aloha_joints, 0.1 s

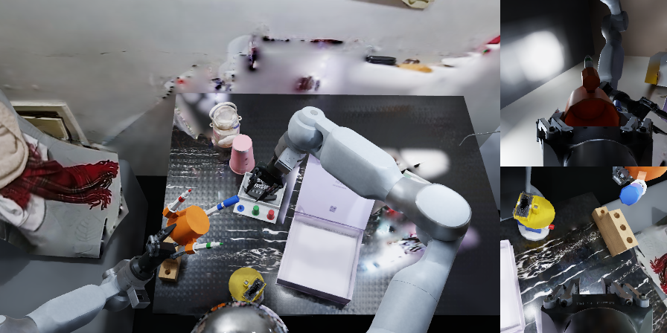R joints 26 63 -70 74 24 24 -71, 499 -11 229, -20 45 -87, 48 82 31, 33. L joints 55 -23 37 -97 50 -20 -81, 361 149 322, 40 -68 61, 18 -60 -78, 84. Camera -31 -5 1344, 49 0 -87, 3 -100 1
[0.962, -0.408, 0.650, -1.692, 0.874, -0.343, -1.410, 0.83, 0.449, 1.096, -1.226, 1.294, 0.422, 0.423, -1.236, 0.33]

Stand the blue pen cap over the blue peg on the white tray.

[0.962, -0.408, 0.649, -1.691, 0.875, -0.343, -1.410, 0.42, 0.454, 1.038, -1.187, 1.321, 0.510, 0.433, -1.248, 0.33]
